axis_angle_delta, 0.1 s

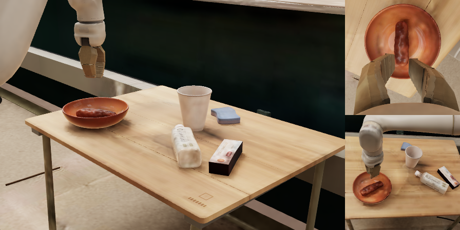R 510 205 159, 0 -1 -100, -86 -50 0, 71. Camera -244 -952 513, 64 69 -34, 73 -68 0

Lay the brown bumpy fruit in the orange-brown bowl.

done
